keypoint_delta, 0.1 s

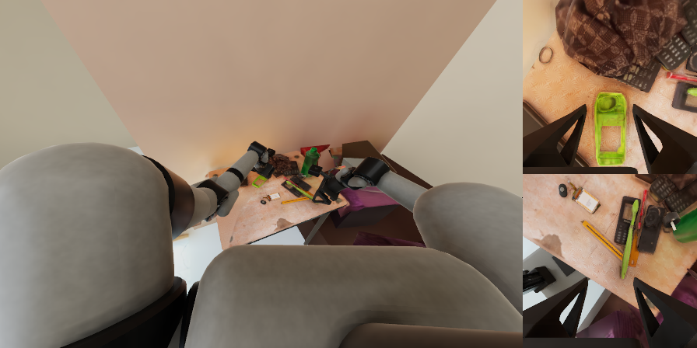R 251 502 369, -31 93 22, 58 0 82, 70. L 29 576 561, 23 91 34, 82 0 -57, 71. Base. Camera 599, 1 72 70, 100 -2 0

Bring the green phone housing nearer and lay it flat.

R500500500503500503497500496 L498505500495500504503499498 B500500500
